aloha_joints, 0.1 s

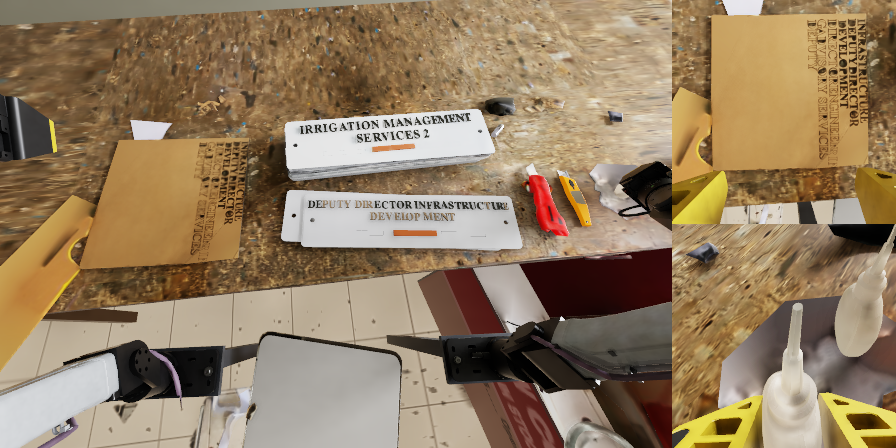R joints -49 106 51 21 -2 6, 318 -666 76, 57 -60 -56, -77 -63 -10, 25. L joints 13 78 97 -83 5 11, 275 360 304, 44 1 -90, 2 -100 -1, 67. Camera 60 -2 557, 37 -2 -93, -4 -100 1
[0.233, 1.360, 1.695, -1.455, 0.090, 0.197, 0.71, -0.852, 1.842, 0.884, 0.360, -0.029, 0.101, 0.27]

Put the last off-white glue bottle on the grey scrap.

[0.233, 1.360, 1.695, -1.455, 0.090, 0.197, 0.72, -0.864, 1.950, 0.922, 0.466, -0.016, 0.126, 0.21]
